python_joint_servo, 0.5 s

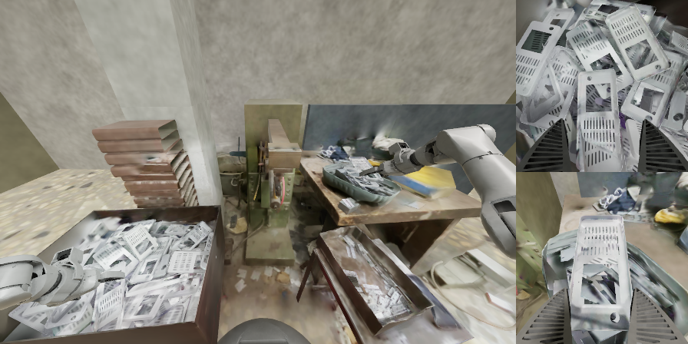R joints -2 -56 -12 -65 31 -68 27, 712 -585 992, 69 -2 -72, -7 -100 -4, 96. L joints 96 48 -47 -110 -99 61 43, 311 605 765, 35 22 -91, 52 -85 -1, 113. Base. Camera 42 24 1405, 86 -1 -50, -1 -100 0
right.servo_j([-0.030, -0.971, -0.210, -1.132, 0.541, -1.192, 0.463])
right.gripper.move(0.096)
left.servo_j([1.680, 0.834, -0.817, -1.915, -1.733, 1.065, 0.749])
left.gripper.move(0.113)
base.move(0.000, 0.000, 0.000)

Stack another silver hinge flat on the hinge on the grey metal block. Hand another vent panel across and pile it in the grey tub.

right.servo_j([-0.036, -0.936, -0.230, -1.065, 0.525, -1.120, 0.463])
right.gripper.move(0.077)
left.servo_j([1.705, 0.852, -0.814, -1.889, -1.749, 1.015, 0.749])
left.gripper.move(0.115)
